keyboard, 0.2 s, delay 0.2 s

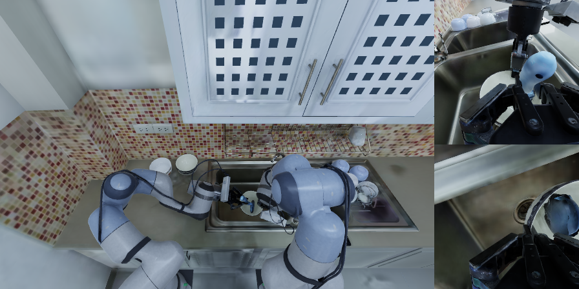R 260 1090 505, -17 93 31, -93 -25 25, 5. L 144 1006 502, 92 38 -7, -14 16 -98, 25. Camera 1077, -2 72 69, 100 2 0

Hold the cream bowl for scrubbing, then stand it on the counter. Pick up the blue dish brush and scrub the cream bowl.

R> x5 L> a17 r2 w13 x25
